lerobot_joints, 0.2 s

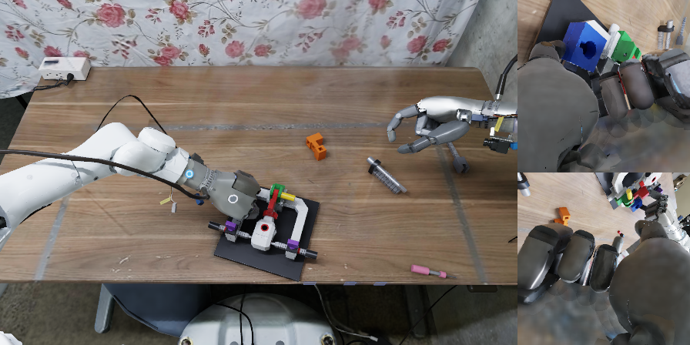R joints -39 -71 -16 -81 31 27 61, 493 -285 262, -31 66 -68, -95 -22 23, 24, tips -50 -136 238, -48 -169 237, -18 -133 140, 0 -134 138, 15 -145 126. L joints -7 50 84 -97 110 -38 41, 474 35 67, 58 -22 -78, -30 -95 5, 34, tips -63 142 220, -64 187 220, -27 150 121, -12 153 121, 8 162 108. Camera 32 1 866, 55 -1 -84, -1 -100 0
{"right_j1.pos": -39.3, "right_j2.pos": -70.8, "right_j3.pos": -15.8, "right_j4.pos": -80.7, "right_j5.pos": 30.7, "right_j6.pos": 26.7, "right_j7.pos": 60.8, "right_grip.pos": 26, "right_thumb_x.pos": -50.2, "right_thumb_y.pos": -136.5, "right_thumb_z.pos": 238.1, "right_index_x.pos": -48.5, "right_index_y.pos": -168.8, "right_index_z.pos": 237.5, "right_middle_x.pos": -18.1, "right_middle_y.pos": -133.4, "right_middle_z.pos": 139.5, "right_ring_x.pos": 0.3, "right_ring_y.pos": -133.8, "right_ring_z.pos": 137.7, "right_little_x.pos": 15.0, "right_little_y.pos": -144.6, "right_little_z.pos": 125.8, "left_j1.pos": -6.7, "left_j2.pos": 49.7, "left_j3.pos": 83.6, "left_j4.pos": -97.4, "left_j5.pos": 109.9, "left_j6.pos": -38.0, "left_j7.pos": 41.4, "left_grip.pos": 36, "left_thumb_x.pos": -63.1, "left_thumb_y.pos": 142.3, "left_thumb_z.pos": 219.6, "left_index_x.pos": -64.3, "left_index_y.pos": 187.3, "left_index_z.pos": 220.3, "left_middle_x.pos": -27.4, "left_middle_y.pos": 149.7, "left_middle_z.pos": 120.9, "left_ring_x.pos": -11.7, "left_ring_y.pos": 152.8, "left_ring_z.pos": 120.8, "left_little_x.pos": 7.7, "left_little_y.pos": 162.3, "left_little_z.pos": 108.2}

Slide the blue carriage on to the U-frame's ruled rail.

{"right_j1.pos": -39.3, "right_j2.pos": -70.8, "right_j3.pos": -15.8, "right_j4.pos": -80.7, "right_j5.pos": 30.7, "right_j6.pos": 26.7, "right_j7.pos": 60.8, "right_grip.pos": 28, "right_thumb_x.pos": -49.9, "right_thumb_y.pos": -137.2, "right_thumb_z.pos": 237.8, "right_index_x.pos": -48.3, "right_index_y.pos": -168.4, "right_index_z.pos": 237.3, "right_middle_x.pos": -18.1, "right_middle_y.pos": -133.5, "right_middle_z.pos": 139.5, "right_ring_x.pos": 0.3, "right_ring_y.pos": -133.8, "right_ring_z.pos": 137.7, "right_little_x.pos": 14.9, "right_little_y.pos": -144.7, "right_little_z.pos": 125.8, "left_j1.pos": -5.7, "left_j2.pos": 51.7, "left_j3.pos": 83.8, "left_j4.pos": -99.6, "left_j5.pos": 109.7, "left_j6.pos": -36.8, "left_j7.pos": 40.8, "left_grip.pos": 0, "left_thumb_x.pos": -63.1, "left_thumb_y.pos": 142.3, "left_thumb_z.pos": 219.6, "left_index_x.pos": -64.1, "left_index_y.pos": 186.7, "left_index_z.pos": 220.2, "left_middle_x.pos": -27.4, "left_middle_y.pos": 149.8, "left_middle_z.pos": 120.8, "left_ring_x.pos": -11.7, "left_ring_y.pos": 152.7, "left_ring_z.pos": 120.9, "left_little_x.pos": 7.7, "left_little_y.pos": 162.3, "left_little_z.pos": 108.2}
